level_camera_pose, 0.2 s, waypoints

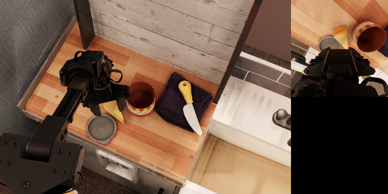R -76 793 304, 9 98 -15, 97 -6 22, 38. Camera 866, 0 93 38, 100 0 0
R481698326509598485597494522038

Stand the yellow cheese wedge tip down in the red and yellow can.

R480699328513597481593495536045
